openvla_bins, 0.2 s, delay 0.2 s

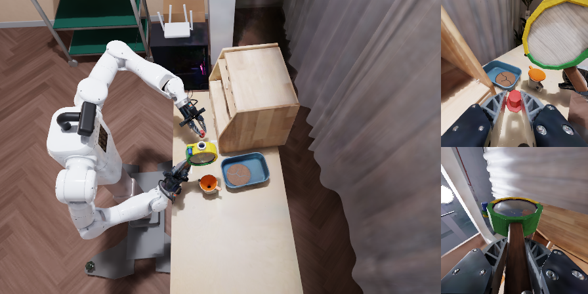R -161 74 1335, 60 -74 -29, 66 25 71, 24. L -93 -73 1397, 53 83 19, -76 56 -32, 21. Camera 1431, 1 -46 -89

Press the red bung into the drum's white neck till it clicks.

128 128 128 128 128 128 0 129 126 92 127 134 140 0
